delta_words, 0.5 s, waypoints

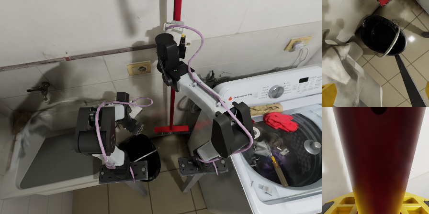R 51 504 613, 26 9 96, 96 0 -26, 22. L -182 881 406, 2 98 21, 85 9 -52, 94. Camera 864, -2 87 50, 100 2 0

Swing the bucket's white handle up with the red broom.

R left 3 down 140 away 1 tipaway 2 ccw 2 tipleft 2 close 22 L right 14 down 202 near 7 tipnear 4 cw 22 tipleft 7 open 1
